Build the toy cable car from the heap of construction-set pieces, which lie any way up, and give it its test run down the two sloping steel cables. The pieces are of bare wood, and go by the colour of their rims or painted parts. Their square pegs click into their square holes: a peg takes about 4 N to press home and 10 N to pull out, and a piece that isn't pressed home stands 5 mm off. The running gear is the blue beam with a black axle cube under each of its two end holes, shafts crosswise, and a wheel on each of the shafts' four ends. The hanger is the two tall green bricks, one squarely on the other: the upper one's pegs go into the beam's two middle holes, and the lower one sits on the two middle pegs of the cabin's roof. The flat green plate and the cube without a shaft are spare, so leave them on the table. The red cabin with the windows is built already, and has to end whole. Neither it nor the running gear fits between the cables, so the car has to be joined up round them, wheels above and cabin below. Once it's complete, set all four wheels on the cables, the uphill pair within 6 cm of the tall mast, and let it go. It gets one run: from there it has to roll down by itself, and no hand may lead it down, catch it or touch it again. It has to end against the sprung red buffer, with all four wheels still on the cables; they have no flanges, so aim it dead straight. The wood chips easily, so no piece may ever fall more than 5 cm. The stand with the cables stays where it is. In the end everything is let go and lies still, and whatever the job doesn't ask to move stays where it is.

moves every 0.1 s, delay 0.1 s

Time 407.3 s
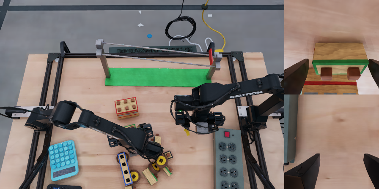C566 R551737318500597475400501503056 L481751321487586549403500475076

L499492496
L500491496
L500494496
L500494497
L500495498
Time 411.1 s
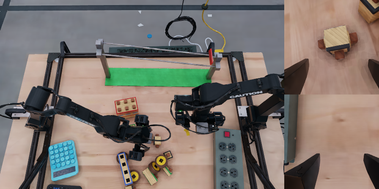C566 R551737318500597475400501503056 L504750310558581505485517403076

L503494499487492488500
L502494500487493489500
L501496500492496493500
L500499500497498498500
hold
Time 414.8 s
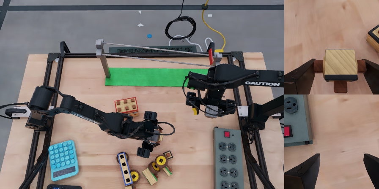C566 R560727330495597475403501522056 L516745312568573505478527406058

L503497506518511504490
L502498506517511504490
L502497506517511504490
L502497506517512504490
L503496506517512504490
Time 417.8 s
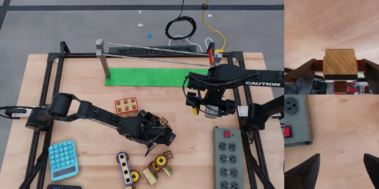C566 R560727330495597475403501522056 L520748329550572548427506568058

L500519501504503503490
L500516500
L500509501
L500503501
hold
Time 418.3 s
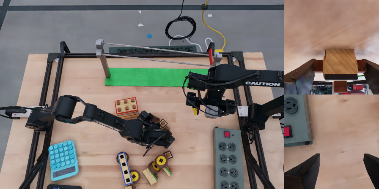C566 R560727330495597475403501522056 L520755329549572549430499571058

L499501500500500500514
L500500500500500500514
L499502500500500500512
hold
hold
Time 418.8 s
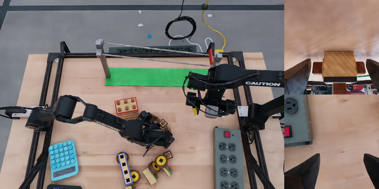C566 R560727330495597475403501522056 L520755329549571549430499571070

hold
hold
L496492495
L492488491
L491488490
L495494496
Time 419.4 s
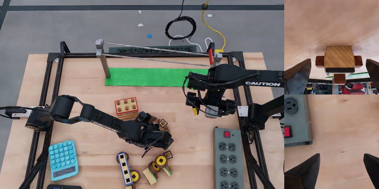C566 R560727330495597475403501522056 L518752327550571549430499571070

L495494497
L495493496
L495494496
L496496497
L497496498
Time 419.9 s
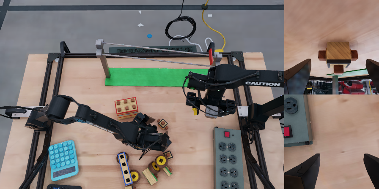C566 R560727330495597475403501522056 L516749325550571549430499571070

L497497498
L497496497
L498495498
L498496498
L498499499
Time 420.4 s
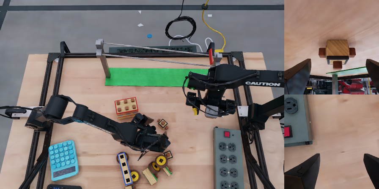C566 R560727330495597475403501522056 L515747324550571550430499571070

hold
hold
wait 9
L496499492492498499500
L492498484485495498500
L490498480481493497496
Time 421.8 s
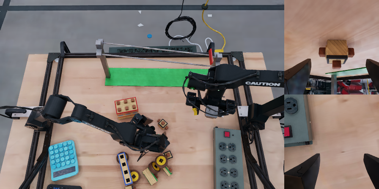C566 R560727330495597475403501522056 L513746321549575544427507568070

L489497480482493497500
L488496481482493498494
L486496480482493499500
L486496479482492500495
L485497481482491500500
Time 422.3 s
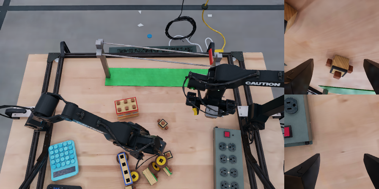C566 R560727330495597475403501522056 L507744311547584527419528552063

L484496481482491501495
L484495480482491502500
L483495480483491503500
L482494480483490503500
L481494482483490504495
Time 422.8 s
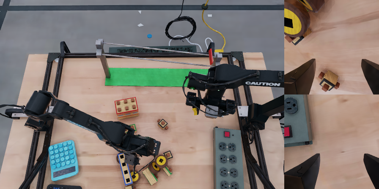C566 R560727330495597475403501522056 L500742302542590511412537530058

L480494482483490505495
L480495482484489506495
L480495481484489506500
L479497482485489507500
L478500482485489508500
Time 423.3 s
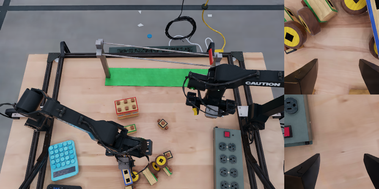C566 R560727330495597475403501522056 L489739292532594491405532499052

L481502484487490508500
L484503486489491506500
L486503490491493505500
L492501494495496503500
L493501495496497503500
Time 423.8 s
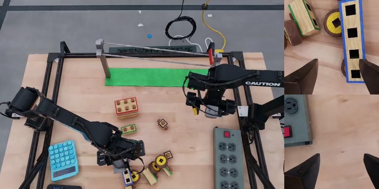C566 R560727330495597475403501522056 L481740286525595480404522481052

L493501494496497503500
L493501495496497504500
L495501496496498503500
L496501497497498502500
L495501497498497502500
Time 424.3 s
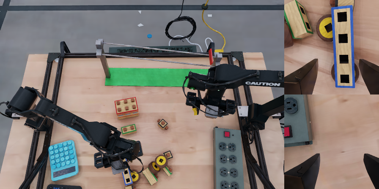C566 R560727330495597475403501522056 L478740284522594475404516476052

L495500496497497502500
L496500497497498502500
L497501498
hold
hold
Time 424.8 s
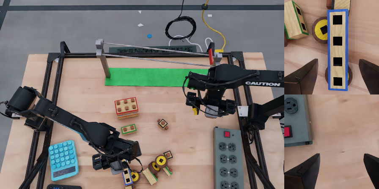C566 R560727330495597475403501522056 L477740282520594473405512472052

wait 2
L503510496499499502500
L506521493499499503500
L507526492
L506525492
L503515495
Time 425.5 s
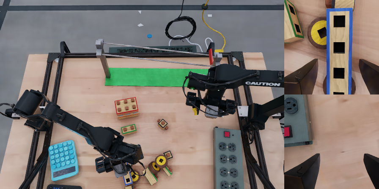C566 R560727330495597475403501522056 L478748280518594472405509471052

L501506499500500501460
L501500500500500500460
L501499501500500500461
L500500500500500500469
L501500500500500500469
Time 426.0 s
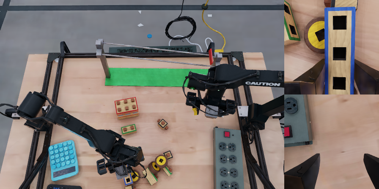C566 R560727330495597475403501522056 L479751279517594472405509471032

L501500500500500500469
L501490500
L499480500
L499473500
L500473500
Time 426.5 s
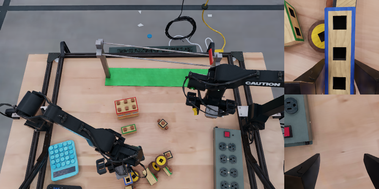C566 R560727330495597475403501522056 L479746279517595472405509471032

L499485500
L500495500
hold
hold
L508498512500499500490
L517496524501498501490
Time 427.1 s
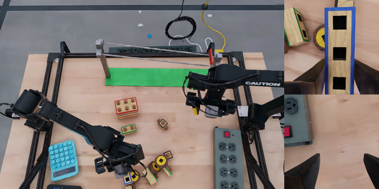C566 R560727330495597475403501522056 L479740280517594472405509471032

L520494527
L518495528501498501490
L517496529501497501490
L517496528500497501490
L519501526500496502490
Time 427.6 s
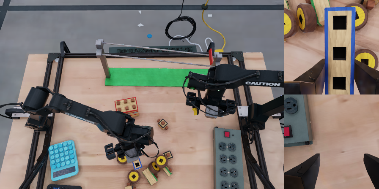C566 R560727330495597475403501522056 L488738294517595474406508466032

L522507526500495503490
L520508523500495502490
L520511521500495502490
L521515521500495503490
L520515522500494503490
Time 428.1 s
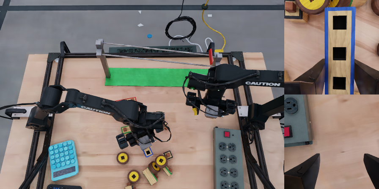C566 R560727330495597475403501522056 L498742305515596476409504459032

L518518522500494503490
L518521521500494503490
L512517516500496502490
L505513507
L502514500
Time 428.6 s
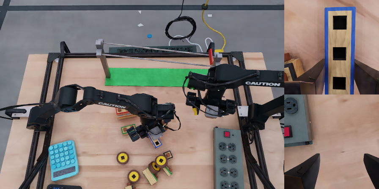C566 R560727330495597475403501522056 L506751315513596477413500451032

L500514499
L500508500
L500503501
hold
L500500500500500500514
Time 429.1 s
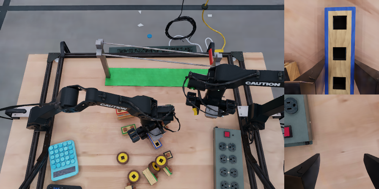C566 R560727330495597475403501522056 L506755315513596477413500451032

L500500500500500500514
L500500499500500500513
hold
hold
hold
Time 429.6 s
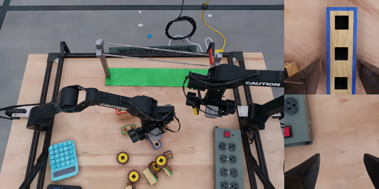C566 R560727330495597475403501522056 L506755315513596477413500451045

hold
L497483504
L494466508
L496473507
L499491502
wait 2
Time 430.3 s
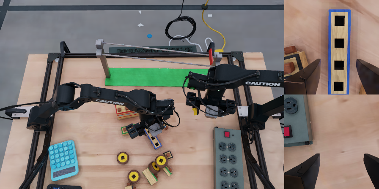C566 R560727330495597475403501522056 L505747317513596477413500451045

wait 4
L497497486500501500506
L495494472500502500506
L494493467500503500500
L493494468500503500507
L491495468500503501506
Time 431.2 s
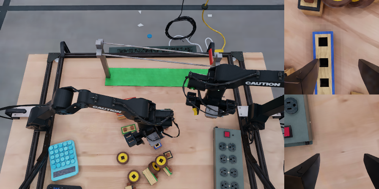C566 R560727330495597475403501522056 L503745306512596476411500454051

L491494469
L490495469500503500505
L490496468500503500505
L489498470500504500500
L489500470500505500500
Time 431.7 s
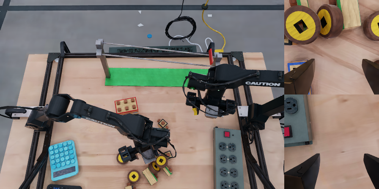C566 R560727330495597475403501522056 L498742289510597476409500460060

L487503469500506500500
L487503470500506500500
L486503471500506501500
L486504472500506501500
L486504473500506500500
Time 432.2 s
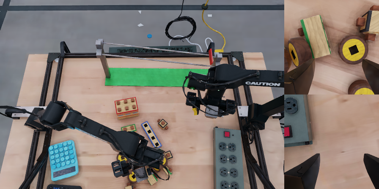C566 R560727330495597475403501522056 L492743276508597475405500469060

L491504484500504500500
L493502488500503500500
L492502488500503500500
L492502486500503500500
L493503489501502500500
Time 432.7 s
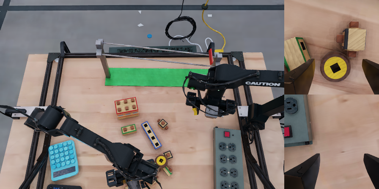C566 R560727330495597475403501522056 L487744267506597474403500476060

L495501493500502500500
L496502494
L496502495
L496501496500501500500
L498500496
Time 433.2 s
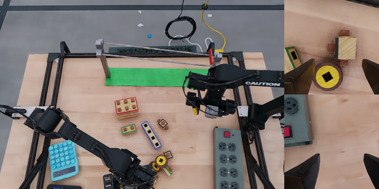C566 R560727330495597475403501522056 L484745263505596474402500478060

L497501496501502500500
L497500495
L499500497
hold
hold
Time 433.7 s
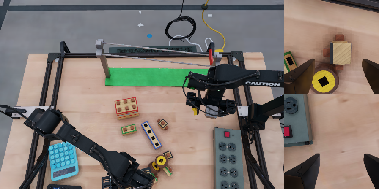C566 R560727330495597475403501522056 L483745262505597475402500480060

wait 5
L501512497
L502523494502501499500
L503528493
L502527494
L502515496
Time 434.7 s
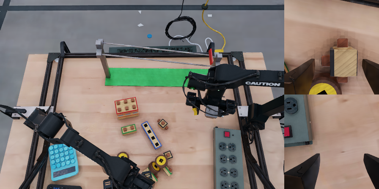C566 R560727330495597475403501522056 L484753260506597477402501481060

L500506499500500501460
L500500500499500500460
L500500500499499500460
L500501500500500500460
L501500500500500500460
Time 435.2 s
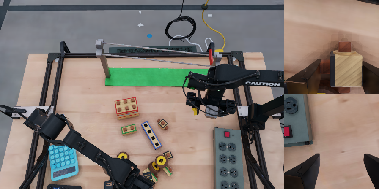C566 R560727330495597475403501522056 L484756259506597476402501480043

L500500500500500500460
L500490500
L500480500
L499474501
L499474501
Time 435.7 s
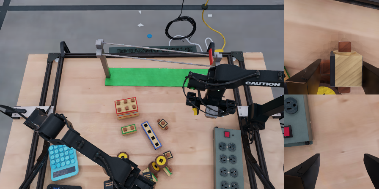C566 R560727330495597475403501522056 L484751259505597476402501480043

L500484500
L500494500
hold
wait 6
L497500514500498500490
L495499529500496500490
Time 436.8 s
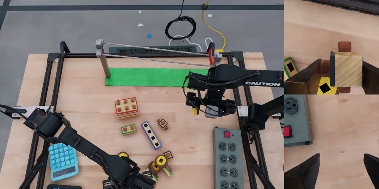C566 R560727330495597475403501522056 L484746260505597476402501480043

L495499535500495501490
L494499533500495500490
L490500534500495500490
L489501532500495500490
L488502532500495500490
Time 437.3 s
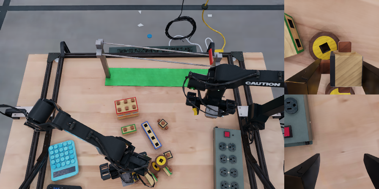C566 R560727330495597475403501522056 L481745277507597477404500471043

L486502533500495500490
L484503531500495501490
L483504529500495501490
L481505529500495500490
L481505528500495500490
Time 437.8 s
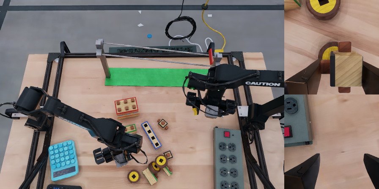C566 R560727330495597475403501522056 L473746292508597478407499463043

L479506527500495500490
L477507526500495501490
L477509525500495501490
L477510523500495500490
L475513522500495500490
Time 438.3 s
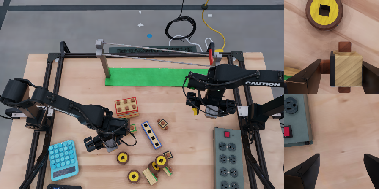C566 R560727330495597475403501522056 L462749305510597479411499454043

L483510514500497500490
L494511505
L500514500
L499513500
L499508500
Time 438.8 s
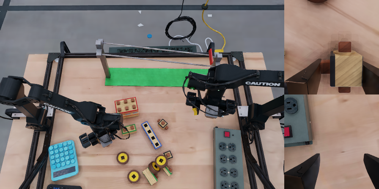C566 R560727330495597475403501522056 L457756310511597479413499451043

L499504500
hold
L499502500500500501514
L500501500500500501514
L500502500500500501513
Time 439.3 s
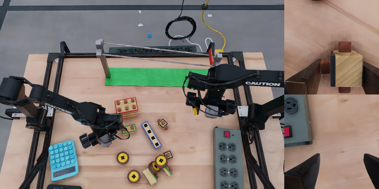C566 R560727330495597475403501522056 L457756310511597479413499451048

hold
hold
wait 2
L499489503
L497478505
L497471506
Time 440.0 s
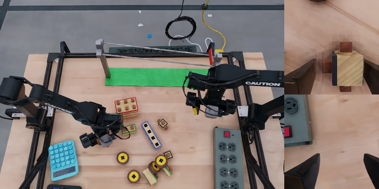C566 R560727330495597475403501522056 L457754310511597479413499451056

L496471506
L497483504
L499494501
hold
hold
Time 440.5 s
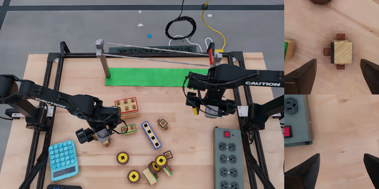C566 R560727330495597475403501522056 L455745312510597479413499451056

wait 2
L501499500499493503500
L501497500498486507500
L501497499498482509505
L501497499499482510505
L501497499499482510505
L501496499499482509500
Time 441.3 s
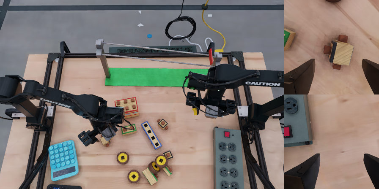C566 R560727330495597475403501522056 L456744312502598479430486429061

L501496499500482509500
L501497499500482509500
L501497499500483509505
L500497499501483510505
L501496500501482510506
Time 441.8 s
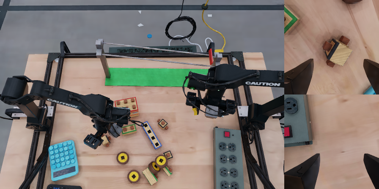C566 R560727330495597475403501522056 L457742311494598479455479413065

L500497500501482509500
L500496499502482509500
L501496499502482509500
L501497499502482509505
L500497499503483509505
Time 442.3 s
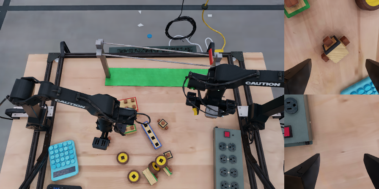C566 R560727330495597475403501522056 L457741311485597480487478403070

L500498499503483509500
L500500499503482509500
L501503500504482509500
L501505499504483509500
L501507499504484509500
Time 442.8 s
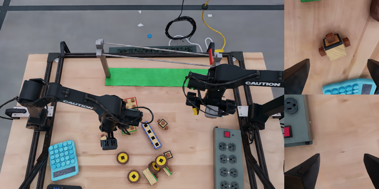C566 R560727330495597475403501522056 L458741311475595480523486404073

L501507500504486507500
L501506500503489506500
L500505500503491505500
L500505499503492504500
L500505499502492504500
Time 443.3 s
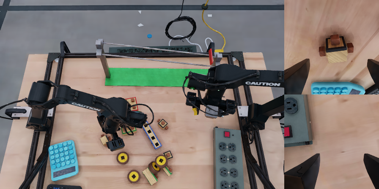C566 R560727330495597475403501522056 L458744311469593480542495409073

L501505500502492504500
L500503500502494503500
L500501500501497501500
hold
hold
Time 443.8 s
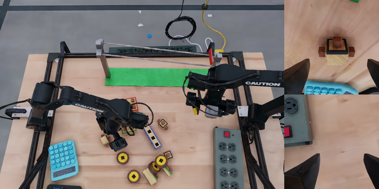C566 R560727330495597475403501522056 L458745311467592480550499413073

hold
L497508498
L494515496
L493518496
L494517497
L495517497
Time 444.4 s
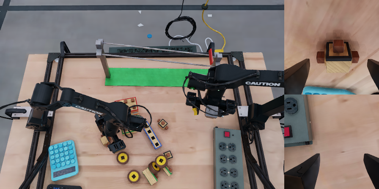C566 R560727330495597475403501522056 L455751309467592480549499413073

L495517497
L496511498500500500460
L499503499500500500460
L500500500500500500460
L500500500500500500460
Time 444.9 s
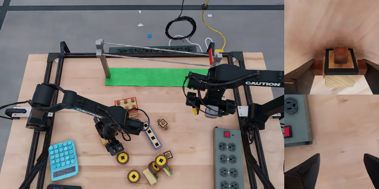C566 R560727330495597475403501522056 L454756308467592480549499413058

L500500500500500500460
L500500500500500500460
L500490501
L500480501
L500475500
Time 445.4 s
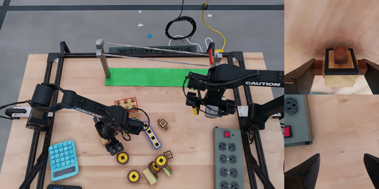C566 R560727330495597475403501522056 L454754308467592480549499413058

L499474499
L499484501
L500495500
hold
hold
